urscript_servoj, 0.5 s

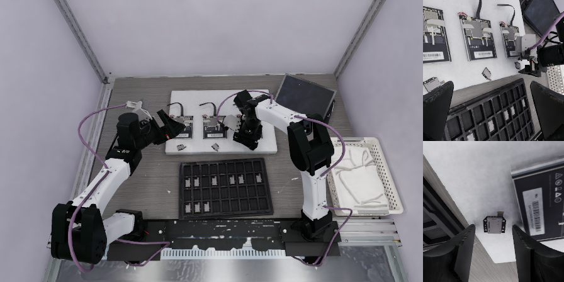R joints 28 121 90 -56 -5 -45, 347 -132 36, 2 12 -99, 96 -29 -2, 42. L joints -8 65 36 6 24 -38, 328 167 187, 77 -53 -36, -16 -70 70, 89. Camera -168 15 963, 50 2 -87, 0 -100 -2
servoj([0.4827, 2.1062, 1.5734, -0.9727, -0.0898, -0.7890]) # right
rq_move(136) # right
servoj([-0.1325, 1.1359, 0.6256, 0.0974, 0.4273, -0.6584]) # left
rq_move(0) # left

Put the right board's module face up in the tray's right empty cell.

servoj([0.4827, 2.1167, 1.5757, -0.9716, -0.0880, -0.7894]) # right
rq_move(190) # right
